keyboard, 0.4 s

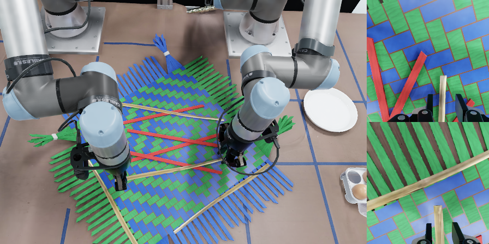R -126 767 262, 0 100 1, -21 -1 98, 27. L 165 767 327, -14 99 -3, 28 1 -96, 28. Camera 802, 5 87 50, 100 -6 0

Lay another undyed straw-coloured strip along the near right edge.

R> a1 f1 L> x1
